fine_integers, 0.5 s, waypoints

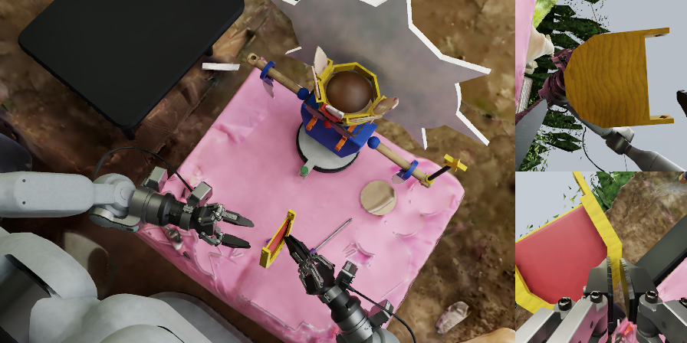R 313 45 183, 18 96 20, 70 1 -71, 12. L 267 102 214, 37 -93 1, 25 11 96, 100. Camera 158 -1 1275, 20 16 -97, 64 -77 0
31331,4524,18308,-13593,-4026,-7874,1156,26652,10189,21385,14811,5030,825,9985

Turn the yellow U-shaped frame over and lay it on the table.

34251,7421,14370,-18906,-5683,-7768,0,26825,27475,20706,19697,2075,3715,10040
